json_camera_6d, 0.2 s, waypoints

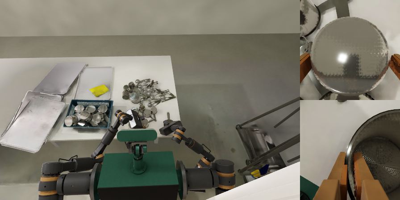R 114 207 1339, -28 12 95, 85 -42 30, 4. L -57 175 1371, 52 31 79, 34 78 -53, 71. Camera 1265, 2 -57 -82
{"right": {"position": [0.114, 0.207, 1.339], "rotation": [-0.437, -0.899, -0.018, 0.855, -0.421, 0.304], "gripper": 0.004}, "left": {"position": [-0.057, 0.175, 1.371], "rotation": [0.779, -0.550, -0.300, 0.343, 0.775, -0.530], "gripper": 0.071}}

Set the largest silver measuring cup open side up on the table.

{"right": {"position": [0.113, 0.211, 1.346], "rotation": [-0.437, -0.899, -0.017, 0.854, -0.420, 0.307], "gripper": 0.016}, "left": {"position": [-0.048, 0.179, 1.383], "rotation": [0.779, -0.548, -0.306, 0.339, 0.777, -0.531], "gripper": 0.064}}
